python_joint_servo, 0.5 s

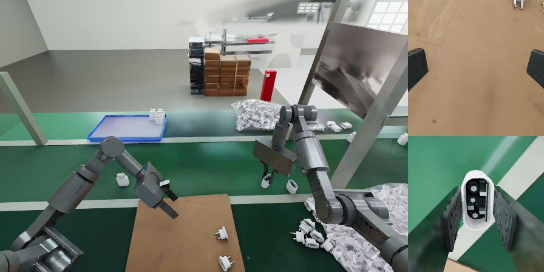R joints 161 -94 -86 -41 -5 112 51, 631 -273 76, 0 0 -100, -77 -64 0, 26. L joints -125 -89 122 -88 -56 98 27, 501 115 69, -16 -60 -78, -94 -16 31, 94. Torso joints 171. Base. Camera 57 1 710, 81 0 -58, 0 -100 0
right.servo_j([2.812, -1.637, -1.505, -0.710, -0.094, 1.949, 0.889])
right.gripper.move(0.026)
left.servo_j([-2.174, -1.559, 2.137, -1.534, -0.981, 1.709, 0.470])
left.gripper.move(0.094)
torso.move(0.171)
base.move(0.000, 0.000, 0.000)

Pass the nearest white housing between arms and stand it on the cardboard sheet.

right.gripper.move(0.020)
left.servo_j([-2.169, -1.541, 2.255, -1.349, -1.305, 1.337, 0.932])
